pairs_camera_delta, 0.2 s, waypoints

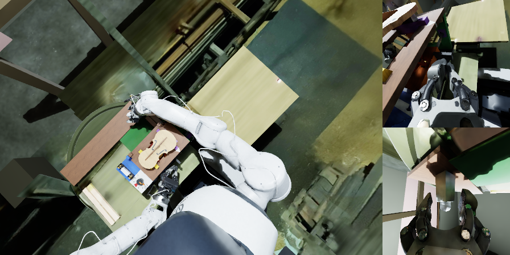R -339 -67 1064, -61 18 77, 16 98 -10, 65. L -84 201 963, 35 -85 40, 87 46 20, 0. Camera 1132, 0 -10 -99

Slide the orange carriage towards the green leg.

R: position x=+17 y=-4 z=-23 rotation rx=+0.0 ry=-0.1 rz=+0.0 grip=+1 | L: position x=+0 y=+0 z=+0 rotation rx=+0.1 ry=+0.0 rz=+0.1
